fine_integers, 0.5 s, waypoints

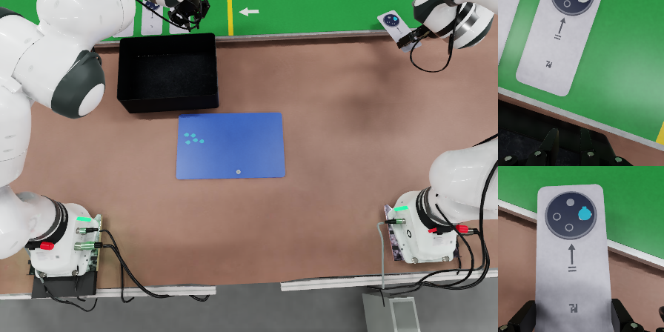R 561 -570 98, 30 14 -94, 40 -92 -1, 74. L 630 149 120, 10 2 -99, 35 -94 2, 24. Camera -158 -8 1029, 31 -1 -95, -4 -100 0
56096,-56978,9783,-29569,-6166,-5002,7356,63005,14870,12030,-30846,-5589,-1671,2370

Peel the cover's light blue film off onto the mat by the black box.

50891,-50671,10472,-28825,-8310,-5064,6018,57653,14529,13114,-29948,-8416,-1295,2328
